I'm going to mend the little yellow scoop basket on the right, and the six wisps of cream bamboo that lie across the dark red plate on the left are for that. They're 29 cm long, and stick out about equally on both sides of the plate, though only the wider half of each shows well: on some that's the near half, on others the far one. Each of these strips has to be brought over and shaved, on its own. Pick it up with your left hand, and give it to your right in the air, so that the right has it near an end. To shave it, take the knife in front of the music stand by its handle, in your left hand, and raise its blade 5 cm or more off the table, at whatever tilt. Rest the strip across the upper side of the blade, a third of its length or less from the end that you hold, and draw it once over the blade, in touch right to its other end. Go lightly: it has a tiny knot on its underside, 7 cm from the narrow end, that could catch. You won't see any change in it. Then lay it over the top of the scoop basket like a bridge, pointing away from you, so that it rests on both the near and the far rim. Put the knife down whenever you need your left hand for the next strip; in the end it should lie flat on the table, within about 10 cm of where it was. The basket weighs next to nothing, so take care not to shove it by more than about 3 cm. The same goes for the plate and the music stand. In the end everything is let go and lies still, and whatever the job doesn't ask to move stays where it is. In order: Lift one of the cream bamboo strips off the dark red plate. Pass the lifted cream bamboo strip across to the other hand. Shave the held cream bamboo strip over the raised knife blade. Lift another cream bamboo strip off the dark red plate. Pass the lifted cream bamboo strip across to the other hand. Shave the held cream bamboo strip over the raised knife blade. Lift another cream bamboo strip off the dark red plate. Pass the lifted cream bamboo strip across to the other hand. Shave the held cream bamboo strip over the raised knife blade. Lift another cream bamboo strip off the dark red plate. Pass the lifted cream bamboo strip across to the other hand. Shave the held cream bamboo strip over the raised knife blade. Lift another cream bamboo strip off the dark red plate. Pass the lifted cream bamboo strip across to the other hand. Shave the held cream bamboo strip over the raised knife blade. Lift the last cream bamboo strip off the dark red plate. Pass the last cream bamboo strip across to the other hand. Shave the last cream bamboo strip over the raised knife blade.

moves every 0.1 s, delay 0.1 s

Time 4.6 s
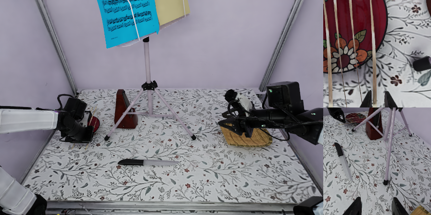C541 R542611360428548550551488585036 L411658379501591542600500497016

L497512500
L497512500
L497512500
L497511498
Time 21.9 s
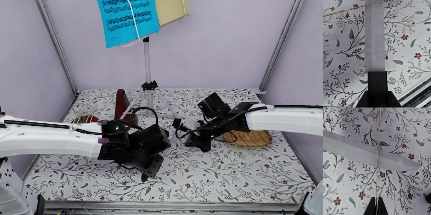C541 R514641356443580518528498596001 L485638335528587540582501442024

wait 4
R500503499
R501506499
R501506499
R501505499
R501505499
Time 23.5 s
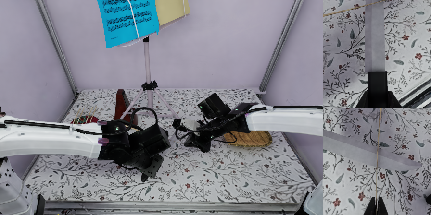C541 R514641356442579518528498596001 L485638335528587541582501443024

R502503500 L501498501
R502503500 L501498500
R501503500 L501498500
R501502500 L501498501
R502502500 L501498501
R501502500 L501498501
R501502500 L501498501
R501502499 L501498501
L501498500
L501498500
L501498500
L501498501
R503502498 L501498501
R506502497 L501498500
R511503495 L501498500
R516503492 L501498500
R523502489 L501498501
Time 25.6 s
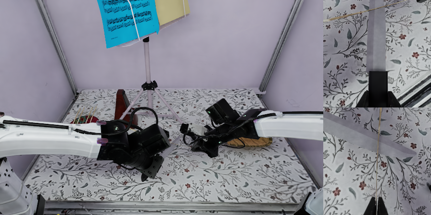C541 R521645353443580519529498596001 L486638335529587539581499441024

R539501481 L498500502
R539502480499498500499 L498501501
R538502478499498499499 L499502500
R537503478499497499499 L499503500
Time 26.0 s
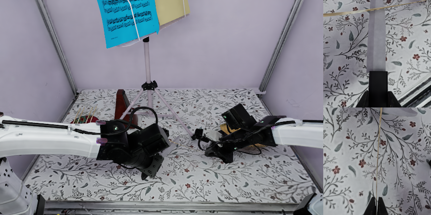C541 R534647349445581520531497595001 L486637335529586541581500442024

R537504477499496499499 L499503499
R537504478499496500499 L499503498
R536504478499496500499 L499503498
R534502479500496500499 L499503498
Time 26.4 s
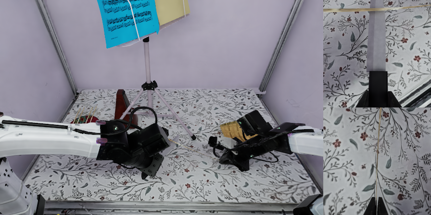C541 R547651343449584518532499595001 L486637336529586542582500443024

R532502480500495501499 L499503497
R531502480501495501499 L500503497
R530502480501495502499 L500503497
R529502480501494502499 L499503498
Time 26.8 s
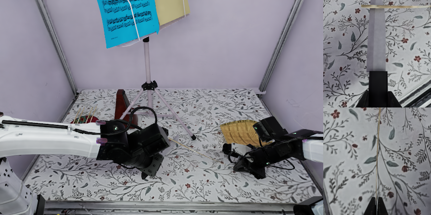C541 R561656337452586517533500594001 L486637336529586542582500443024

R529502481502494502499 L500503498
R526501483502494502499 L500503498
R523501484503493503499 L500503497
R517491491504497504499 L491515502501504500490
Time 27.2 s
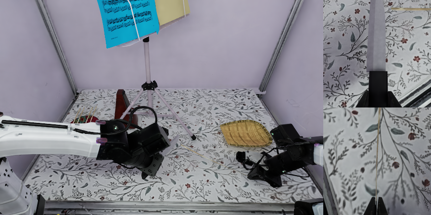C541 R573659331456589514534502594001 L486636336529586542582500443024

R513484496504501503499 L482528506504508498490
R507481500505502503499 L478532507505509497490
R504475504504505502499 L477532510507510495490
R504472509504508501499 L487523512508511492490
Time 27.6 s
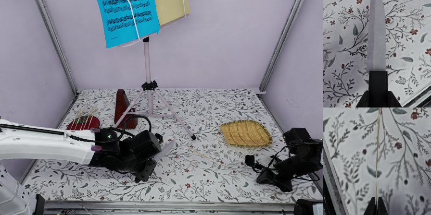C541 R577659328457589514536503593001 L479645336530586542580502440024

R504469513504510500499 L492519512509512490490
R504470515505511499499 L495515510508511492490
R505473514504511499499 L499512507507509493490
R504475513504510499499 L502510505506508493490
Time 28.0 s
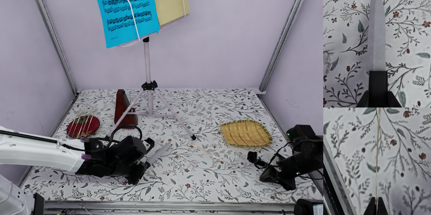C541 R579655328460590516543503590001 L474652339537582544575501434024

R503475513505509499499 L501511504504506495490
R502476514506508500499 L499511503503505496490
R502476514506507500499 L499510503503504497490
R501477514506507500499 L498511502503504497490
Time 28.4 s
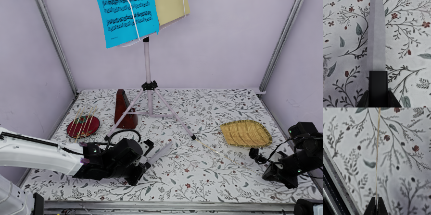C541 R580653329464592516550504586001 L474654340542579545573500432024

R501476514506506500499 L496513501502504498490
R501477514507506500499 L495515502502504499490
R500478513507504501499 L496512501501504499490
R498480513508503501499 L497510500501503500490
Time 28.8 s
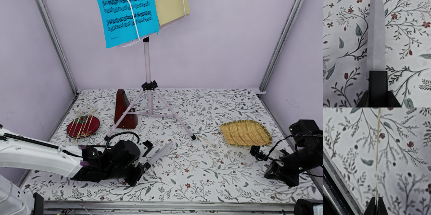C541 R582651329466593517555505583001 L474656341545577546572499430024

R497481513508501501499 L497510499
R497481513508501502499 L496510499
R497481513508501502499 L496510498
R498484512508501502499 L495511498
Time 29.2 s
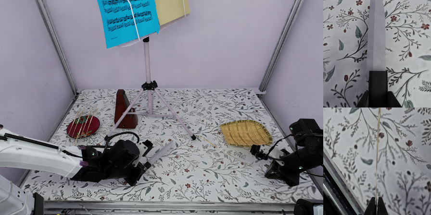C541 R582650329467593518556504583001 L474656341546576546571499430024

R497490507505500502499 L496510498
R497496503 L497507499
R497498502 L499503500
R498499502
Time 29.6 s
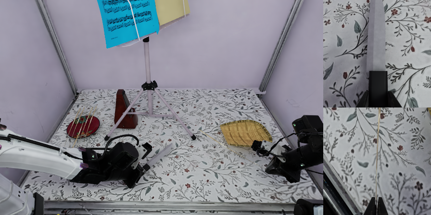C541 R582647331467592523557500582001 L473658341546577545570500429024

R498499502
hold
hold
hold
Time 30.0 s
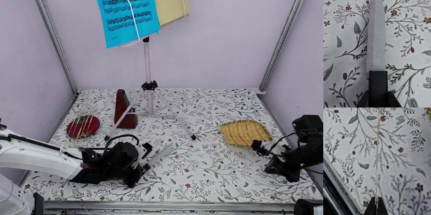C541 R581647332466591523556501583001 L473658341546576545570500429024

hold
hold
R504500505500504500499 L499512500
R507500509500507500499 L499524500
R510500512500511499499 L500525500
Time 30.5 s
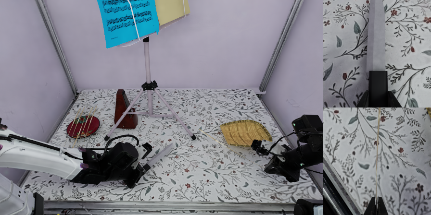C541 R581647332466591523557501582001 L473659341546576545570500429024

R513501513500513499499 L501517501
R514501514500514499499 L506501503502500496515
R516502514499515498499 L503500502501500498515
R517502515499515498499 L502500501501500499514
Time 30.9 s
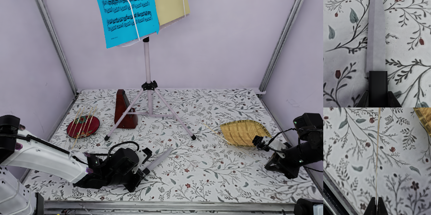C541 R583647336467591525566503575001 L473665341546576545570500429036

R518502515499515497499
R519502515499515496499 L499501500
R519503515499515496499 L498500499
R518503513500514496499 L494485498498497502500
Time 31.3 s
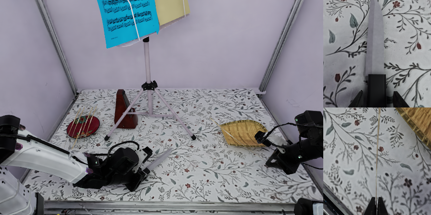C541 R586647339469591527573504568001 L473664341547575546570499429037

R518503512500514496499 L490471496497494502500
R517503511500513496499 L488459495497491502500
R516503511499512496499 L480461505497487500500
R517503511499512496499 L467476513496484502500
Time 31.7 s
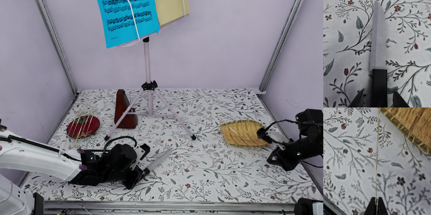C541 R588648342473592529580505560001 L472657341546576546572499431037

R516502511500512496499 L456494515493482505500
R517502510500512496499 L450501519493481506500
R517502510500512496499 L451502517493482505500
R517503510500512496499 L453502517493484504500
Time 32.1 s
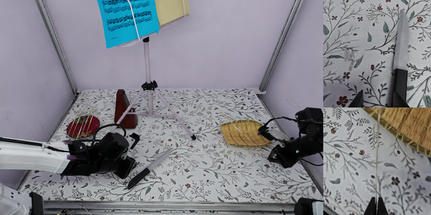C541 R591648345475592531585505553001 L462653347537578550582497443037

R517503511500512496499 L452504515492484504479
R517503511500512496499 L453506514492485504479
R517503511500512495499 L455506511492486504486
R518503511500512495499 L455506511492486503500
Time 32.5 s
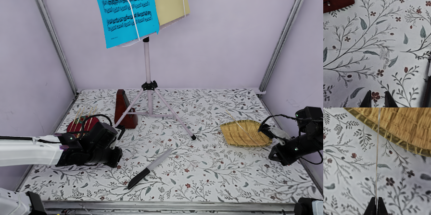C541 R593649347478592532589506545001 L448652356527580553591497459017

R518502511500512495499 L456505511492487503500
R518502510500512496499 L457504511492488503500
R518502511500512496499 L458503512492488503500
R518503510500512496499 L460502513492489502500
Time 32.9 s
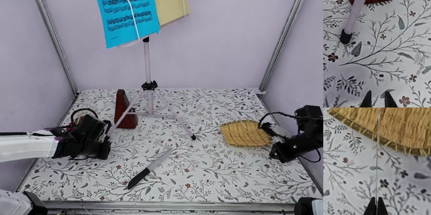C541 R595650350482593532593506536001 L433654362515584552597496478017

R517503510500512496499 L463500515493489502500
R518503510500512495499 L465498518493489502500
R518502511500512495499 L466497519494489502500
R518502511500512495499 L467497517494490502500
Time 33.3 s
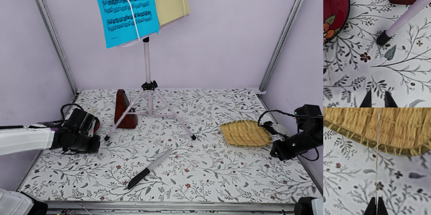C541 R597651352484593533595506530001 L421655368507586550600497492017

R516502508500510496499 L477497511495493501500
R515502507500509496499 L482498508495495501500
R515501506500508496499 L486498507495496501500
R514501506500507495499 L485497508495495501500
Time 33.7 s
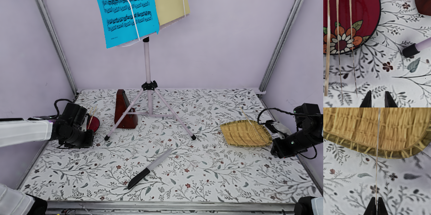C541 R599652354487594533597506523001 L412655373501588547600498503017

R514501505501507495499 L486497507496496501500
R513501504501506495499 L489496505496497501500
R513501503500506496499 L491497503497498500500
R512501503500505496499 L492497503496498500500
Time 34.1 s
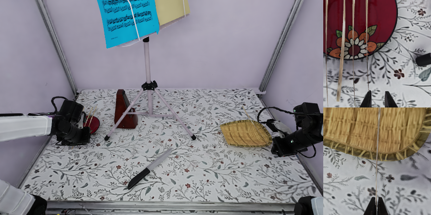C541 R600652355488594533598505520001 L408655375498589546600499508017

R512502503500505496499 L493497503497498500500
R512501503500505496499 L493496504497498500500
R512500503500505496499 L494496503497498500500
R512500502500505496499 L496496502497499500500
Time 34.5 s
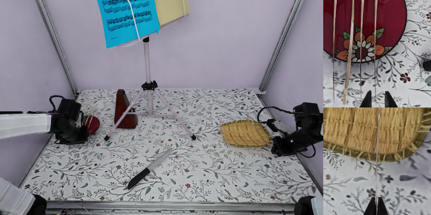C541 R600652356488594533598506518001 L405655376496589545599499511017

R511500502500504495499 L499497501
R511500501500504495499 L501497499
R511500501501503495499 L501497499
R509500501501503496499 L501496499
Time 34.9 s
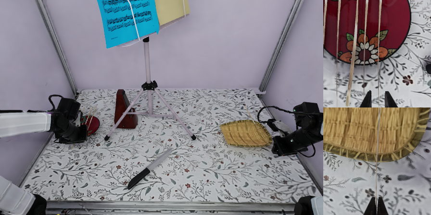C541 R602652356491594533599504516001 L405655377496590544599499512017

R506500501501502498499 L501496499
R503500500 L501497499
L501499498
L500501497
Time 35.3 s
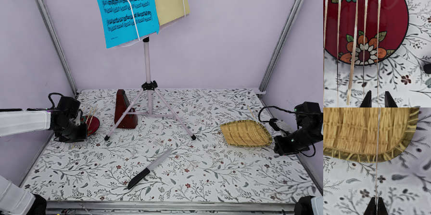C541 R603652356494594534599502514001 L405654377496590543599499511017

hold
hold
hold
L500499502
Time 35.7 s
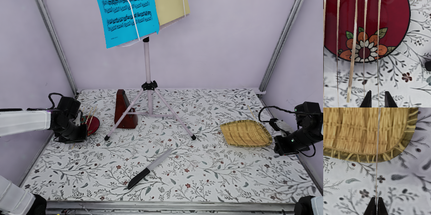C541 R603652356494594534599502514001 L405654377496591542599499511017

L500499502
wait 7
R499502499
R499502499
R499502499
R499502499
R500507499499500499499 L500506504
R501512500 L499511507
R502515500 L499515508
R502515502499500498499 L499514507501499501500
R503513502 L500511505
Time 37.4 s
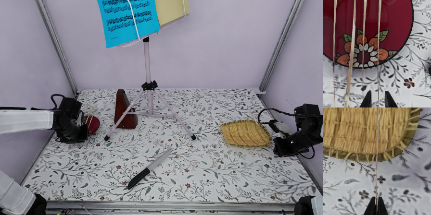C541 R603655356494594534599502514001 L405658379496591542599499512017

R503512502499500497499 L499510503
R503511502499500497499 L499511501
R503512501499500497499 L498513500
R503511501498500497499 L498512498
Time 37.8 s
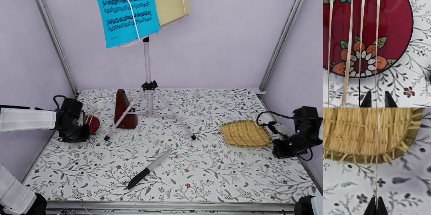C541 R603657356494593535599501514001 L405659381496590544599499512017

R503510500498500497499 L497511497
R503509501498500497499 L497510496
R503507500498500497499 L497509495
R502507499498500497499 L497508494
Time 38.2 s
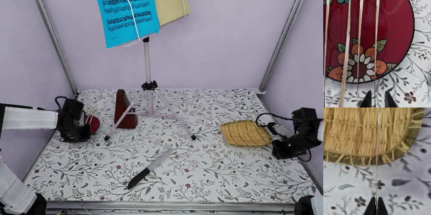C541 R604658357495593535599500514001 L405660383496590544599498512017

R502506499498500497499 L497508493
R502506498498500497499 L497507492
R502505499498500498499 L497507492
R501504499 L497506493
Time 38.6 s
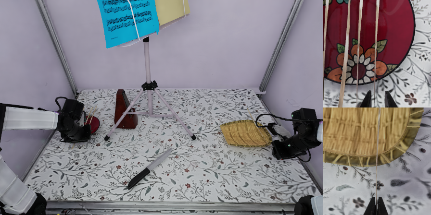C541 R604659357496594535599499513001 L405662382496590544599499512017

R501503499 L498503496
L499501498
hold
hold
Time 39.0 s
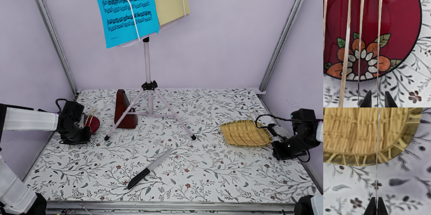C541 R605660357497594534599498513001 L404662381495590543599500512017

hold
hold
R499500500500500500514 L500499501500500499483
R499500500500500500512 L500499501500500499483
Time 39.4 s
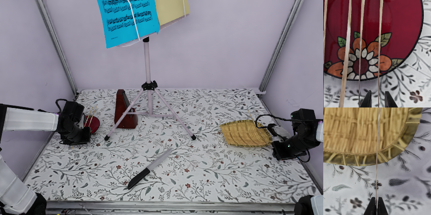C541 R605660357497594534599498513001 L404663381495590543599500512012

R499500500500500500510 L500499501500500500493
hold
hold
hold
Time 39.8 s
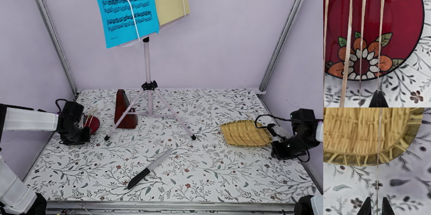C541 R605660357497594534599498513012 L404663381495590543599500512001

R497482494501496501500 L502483492
R494464487501491501500 L504466483500502500500
R482460487502486502500 L505463469500505500500
R471461492503483503500 L506466460501508499500
R462472495502481504500 L509478453499511500500
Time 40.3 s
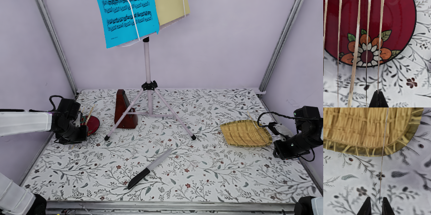C541 R602652354495593536598497520012 L404652376496588547599499511001

R467484494500485505500 L509496456495510500500
R468484496501486505500 L510501455493511500500
R468480499503486505500 L510499454494512500500
R462477501504484505500 L511496448495514500500
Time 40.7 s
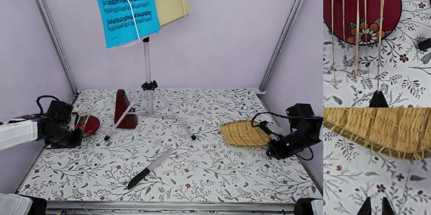C541 R593651352488594533594500534012 L405649365499589546600500503001

R467478502504486504500 L510496457496512500500
R468479502504487505523 L510497457496512500500
R467479502504487505523 L509500453494512500500
R461477502504485505515 L510500446494513500500
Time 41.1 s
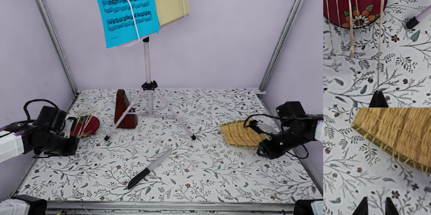C541 R584648352482593532589501547027 L407645355503588548600500493001

R467478502504488505500 L507499455494511500500
R467478502503488506500 L508499455494512501500
R465480501503487506500 L509501453492513502500
R460478501503485506500 L512500448493516502500
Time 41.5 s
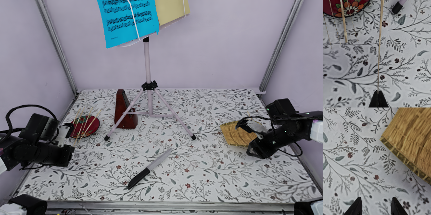C541 R574645352476592532581501559034 L409642344509587548598500483001

R453477500503482506500 L514497455494518501500
R452477500502482507500 L515496465494518502500
R458478500502484507500 L514497476494515502500
R457478499502483507500 L519493486495517501500
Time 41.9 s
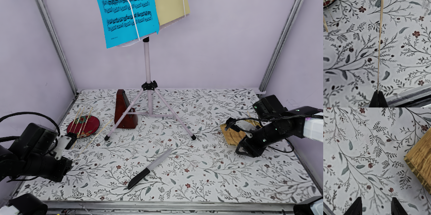C541 R560641351466590528567502574034 L414641331517589543592501462001

R456477499503482507500 L522488494498519500500
R458477499503483506500 L522488498499518499500
R456476499503481506500 L525488500499521499500
R455475499504480507500 L529487503500523499500
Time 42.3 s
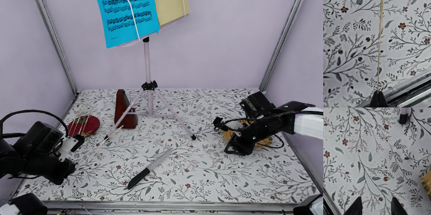C541 R550638350461589523557504582034 L418639330521590538587501450001

R460477499504482507500 L528486505501521498500
R458477497503481507500 L531485506501523497500
R456476497504480507500 L532484506502523496500
R458475498504481507500 L531484506502522496500
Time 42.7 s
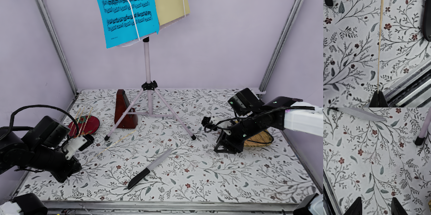C541 R539635349455587518542503590034 L424638331525591532576501435001

R456475496503479507500 L533483506502523496500
R456475495503479507500 L534483506502524496500
R460477495503480506500 L531484505502522496500
R459477493502479506500 L532484504502523496500
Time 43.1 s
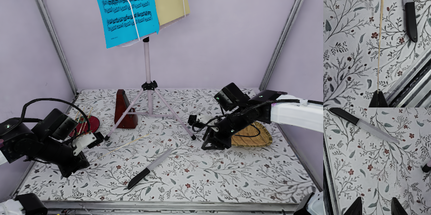C541 R526631349449585512526502597034 L431636333531592526562501422001

R459477491502479506500 L533484504502525496500
R462478492502480506500 L531483503502523495500
R460478490502479506500 L530483503502522495500
R461478490501479506500 L528485501501520495500
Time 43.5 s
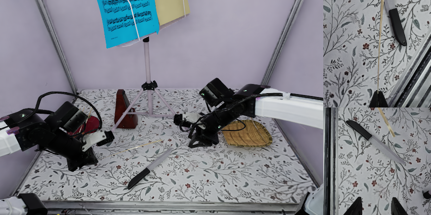C541 R514627348445583505508499600034 L437634335534592519546501411001

R467479492501482505500 L524487500501517496500
R472491492500486504500 L520488499500514496500
R479501491499490503500 L516490498500511496500
R481505491498493503500 L514490498500509496500
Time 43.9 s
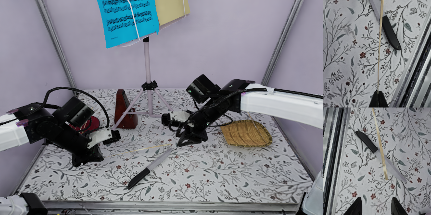C541 R504626347443582498494498600034 L442632336537592514533501406001

R484501494499495504500 L512491497500507496500
R484498497500496505500 L511492497500505496500
R486498499500497505500 L510492496500504496500
R486501499500497505500 L510492497500504496500
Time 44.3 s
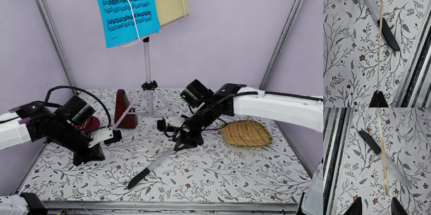C541 R502628346443582496491498600034 L442632336538592513531501405001

R487503498499497504500 L509492497500504496500
R488503498499498504500 L509492497500503496500
R489504497499498503500 L508493498500503497500
R490505496498499503500 L506495498500502498500
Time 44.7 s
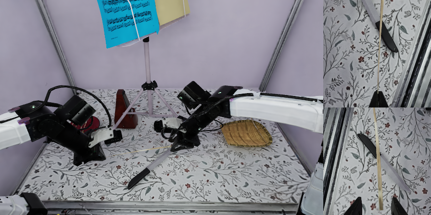C541 R499630346442582497490497599034 L444631335540591512529500404001

R492505497498499502500 L503497499
R495504497
R496501498
R497500498
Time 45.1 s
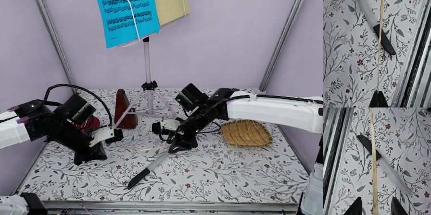C541 R497631346442581496490497599034 L445630335542590512527500404001

R497500498
R497500498
R497500498
R498500497
